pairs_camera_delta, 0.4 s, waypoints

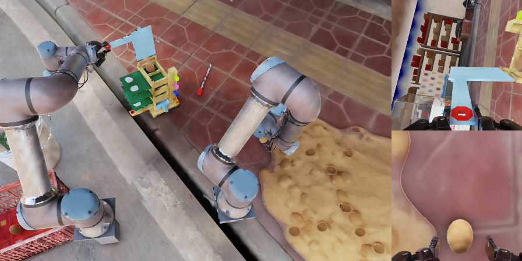R 392 27 1565, 2 43 90, -78 -56 29, 66. L -443 -415 1370, 66 -59 46, 4 64 77, 33. Camera 1546, 6 -52 -85

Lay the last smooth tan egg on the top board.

R: position x=+5 y=+18 z=+41 rotation rx=+0.2 ry=+0.7 rz=+1.2 | L: position x=+0 y=+1 z=+2 rotation rx=+0.0 ry=-0.1 rz=-0.1 grip=-33
